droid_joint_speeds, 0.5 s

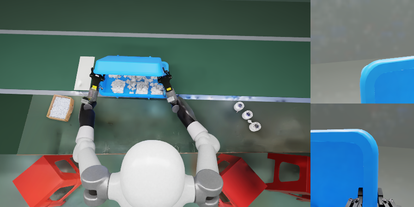R joints 49 12 -68 -41 10 -60 -39, 616 -27 279, 61 40 68, 30 -92 27, 25. L joints -40 29 32 -35 -62 -64 -42, 614 338 285, 67 -33 66, -25 -94 -22, 25. Camera 75 -13 1246, 33 1 -94, 4 -100 0

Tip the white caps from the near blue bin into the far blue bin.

[0.00, 0.17, -0.02, -0.36, 0.35, 0.31, 0.23, 1.00, 0.10, 0.19, 0.07, -0.40, 0.25, 0.31, 0.46, 1.00]
